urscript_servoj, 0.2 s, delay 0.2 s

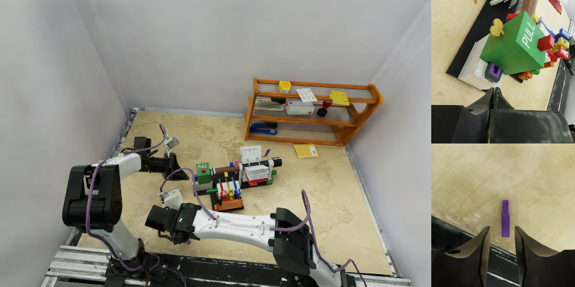R joints 83 130 110 -53 18 44, 112 170 56, 35 22 -91, 54 -84 0, 30. L joints 6 98 52 -23 67 22, 310 191 96, 24 -90 -37, -62 -44 65, 0. Camera -83 53 819, 62 4 -79, 8 -100 2
servoj([1.4471, 2.2698, 1.9151, -0.9169, 0.3200, 0.7696]) # right
rq_move(167) # right
servoj([0.0969, 1.7080, 0.9124, -0.3978, 1.1618, 0.3903]) # left
rq_move(255) # left

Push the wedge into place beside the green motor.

servoj([1.4226, 2.3055, 1.8844, -0.8353, 0.3063, 0.7396]) # right
rq_move(168) # right
